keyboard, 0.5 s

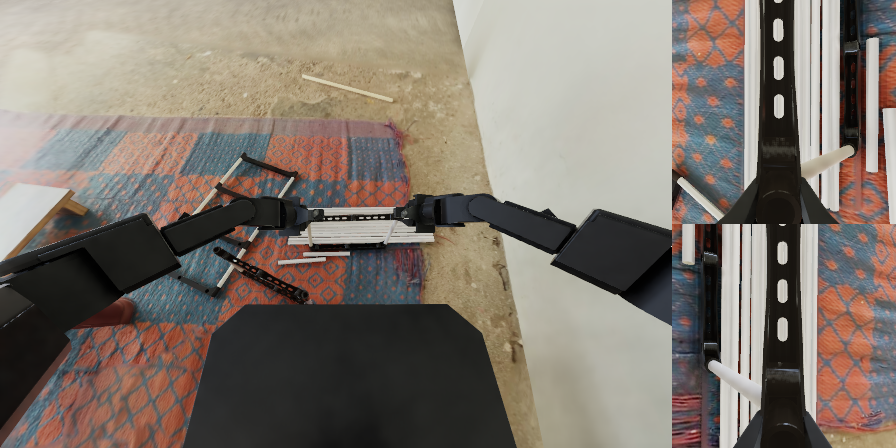R 197 545 337, -44 80 41, -1 -46 89, 18. L -87 546 329, 41 81 41, 2 45 -89, 18. Base. Camera 771, 0 87 49, 100 0 0

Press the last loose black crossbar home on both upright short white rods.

R> d2 f3 w4 k10 x18 L> a2 f3 w6 k10 x18
